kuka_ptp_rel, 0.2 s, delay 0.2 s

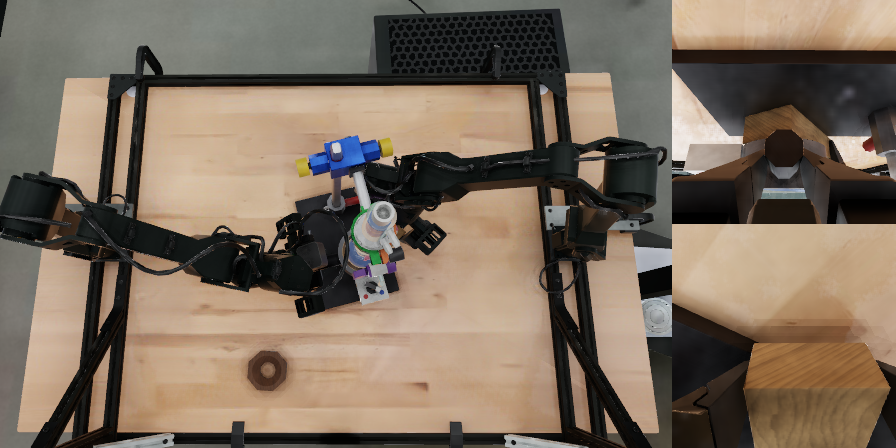R joints -10 107 63 -36 -12 125, 33 -107 33, -16 17 -97, -69 -72 -1, 60. L joints -12 105 53 5 -19 -19, -42 16 74, 18 -69 -70, 97 25 0, 22. Camera -160 -3 949, 21 1 -98, 0 -100 -1

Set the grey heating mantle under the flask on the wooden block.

R: PTP_REL {A1 0.16, A2 0.00, A3 -0.04, A4 0.05, A5 0.10, A6 0.13}
R: GRIP(18.7)
L: GRIP(0.0)
